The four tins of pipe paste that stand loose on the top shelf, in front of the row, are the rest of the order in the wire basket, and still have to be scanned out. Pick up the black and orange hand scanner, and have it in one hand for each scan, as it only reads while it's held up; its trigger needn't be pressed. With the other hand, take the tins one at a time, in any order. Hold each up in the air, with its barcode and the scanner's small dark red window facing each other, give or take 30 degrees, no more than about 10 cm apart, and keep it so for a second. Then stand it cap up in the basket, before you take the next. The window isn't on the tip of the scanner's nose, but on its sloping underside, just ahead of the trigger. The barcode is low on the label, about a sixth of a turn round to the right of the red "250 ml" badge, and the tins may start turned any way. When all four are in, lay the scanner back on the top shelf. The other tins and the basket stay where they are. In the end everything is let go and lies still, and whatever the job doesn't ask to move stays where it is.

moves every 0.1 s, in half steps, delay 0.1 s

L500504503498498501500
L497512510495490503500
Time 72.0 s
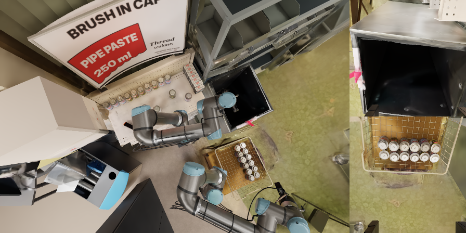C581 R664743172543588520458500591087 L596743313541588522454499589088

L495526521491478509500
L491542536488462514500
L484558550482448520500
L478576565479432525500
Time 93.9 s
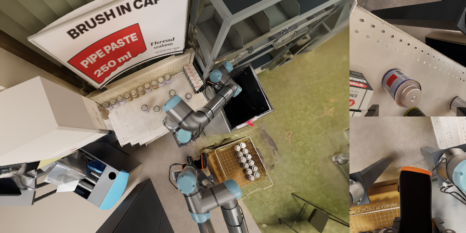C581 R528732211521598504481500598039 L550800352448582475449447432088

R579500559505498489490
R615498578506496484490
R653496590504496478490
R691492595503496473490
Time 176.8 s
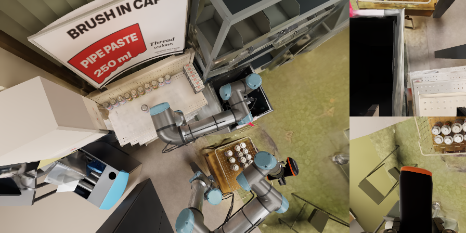C581 R648718200566567466496548588039 L597752321500600498407499464088

L441424606
L438422610
L455446579
L469462554
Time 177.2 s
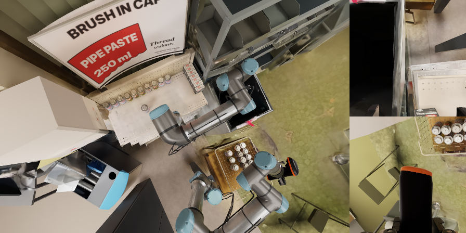C581 R648718200566567466496548588039 L589742335500600499407500463088

L482478533
L490490517
L496496508
L498498504
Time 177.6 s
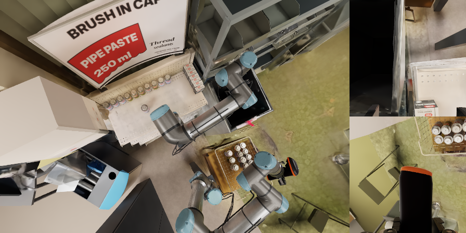C581 R648718200566567466496548588039 L586739340500600500407500463088

hold
hold
L496504505
L484512519503498500500
L464526543504496499500
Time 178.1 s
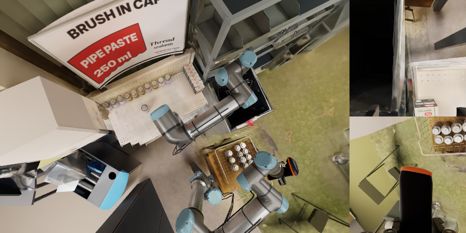C581 R648718200566567466496548588039 L586738341500600500407500463088

L437546570503494498500
L404564596505492497500
L365582618507488495500
L327598633509486496500
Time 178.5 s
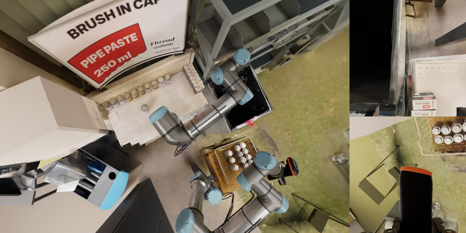C581 R648718200566567466496548588039 L579743348501600501408501461088

L286614638512484496500
L323592604509486496500
L293602596510486497500
L260612580512484499500
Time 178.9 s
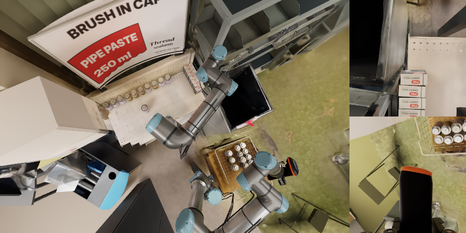C581 R648718200566567466496548588039 L558755364502600505411504455088

L304590559510486500500
L263604546511484502500
L228616524512482504500
L278594513510486503500
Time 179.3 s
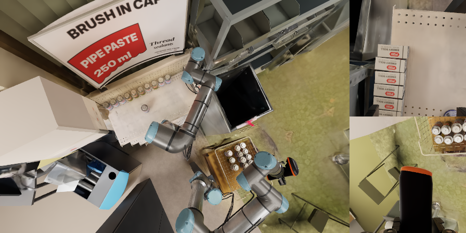C581 R648718200566567466496548588039 L531767373502600509414506450088

L244608488511484505500
L312578481508488504500
L277594455509486506500
L247606425509484509500
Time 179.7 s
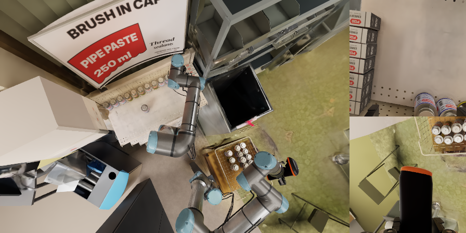C581 R648718200566567466496548588039 L502779373500599514417507445088

L294586431507486507500
L274596400509484509500
L272600373508484511500
L322580391507486510500
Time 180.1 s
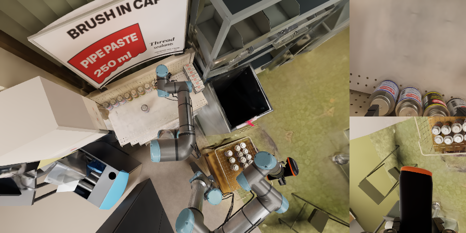C581 R648718200566567466496548588039 L475791365495599517420506440088

L318586365505486511500
L328586348504484512500
L332586330504484512500
L346584322502484513500
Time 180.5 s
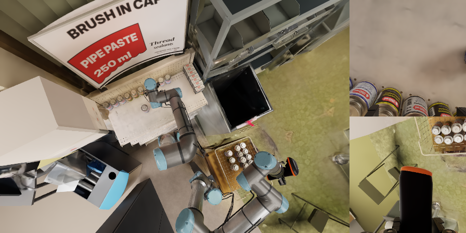C581 R648718200566567466496548588039 L452801349490598519424504435088

L372574331502486513500
L402560356501488512500
L435544392500492507500
L462528429501494504500
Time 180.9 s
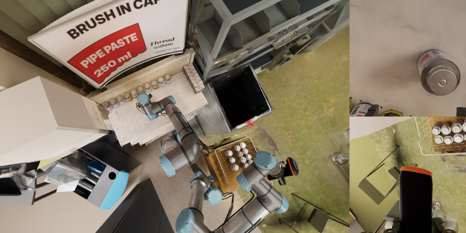C581 R648718200566567466496548588039 L435810329484597518428501431088

L478516459
L490508480
L496504491
L499502496
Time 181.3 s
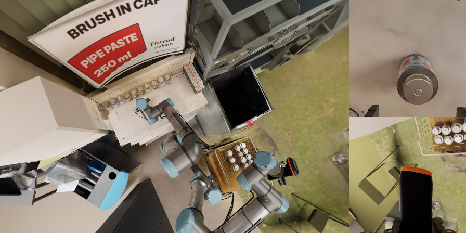C581 R648718200566567466496548588039 L431813323482597518429500429088

hold
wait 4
L500512500498500497500
L502524499493500493500
L502536499490500490500
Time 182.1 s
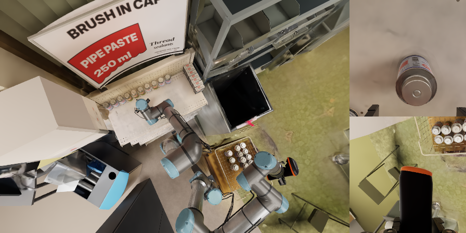C581 R648718200566567466496548588039 L431813322482597518429500429088

L500542497486500488500
L500546497486500488500
L499548498485500486500
L499540498487500489500
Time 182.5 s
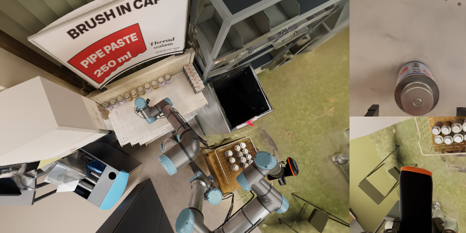C581 R648718200566567466496548588039 L432818322487598514429500429088

L499538498489500488500
L499534498490500490500
L499534498490500490500
L499532498490500490500
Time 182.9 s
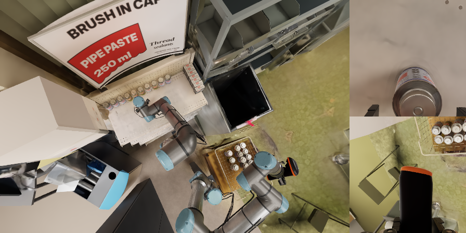C581 R648718200566567466496548588039 L432823322491599509429500429088

L499530498491500491500
L500528497491500491500
L500526497493500493500
L499524498493500493500
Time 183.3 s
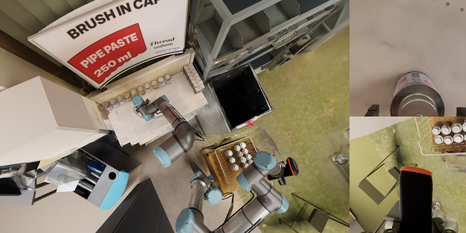C581 R648718200566567466496548588039 L432826322495600505429500429088

L500522500494502495500
L500520500494502495500
L500518500494500495500
L500516500495500496500
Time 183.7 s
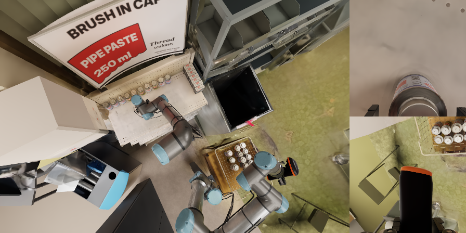C581 R648718200566567466496548588039 L432829321498600503429500430088

L499514498495500496500
L499512498
L499510498
L500508500
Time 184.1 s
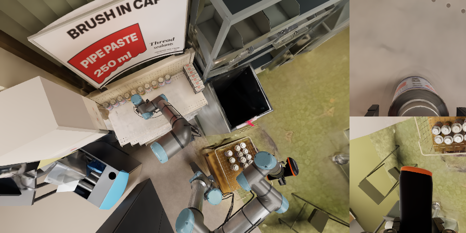C581 R648718200566567466496548588039 L432831321499600501429500430088

L500508500
L498508501
L498508501
L500510500
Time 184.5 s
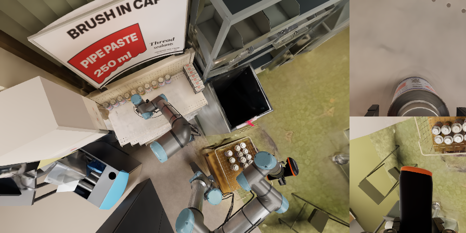C581 R648718200566567466496548588039 L432832321499600500429500430088

L500510500
L500510500
L500510500
L500508500
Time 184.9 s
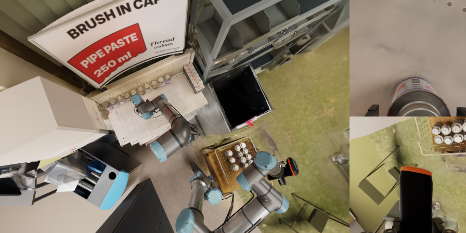C581 R648718200566567466496548588039 L432833321499600500429500430088

L500506500499500498460
L500502500499500498460
L500500500499500498460
hold
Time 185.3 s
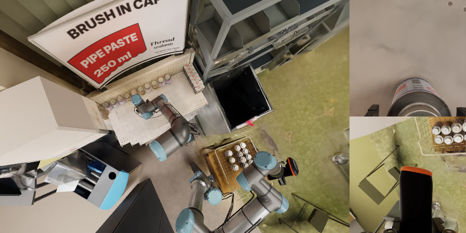C581 R648718200566567466496548588039 L432833321500600500429500430082

L499498498500500500460
L499496498500500500460
L500496500500500500460
L500496500500500500460
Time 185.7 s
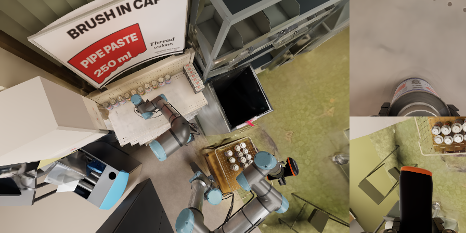C581 R648718200566567466496548588039 L432833321500600500429500430065

hold
hold
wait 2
L498452501
L498404501
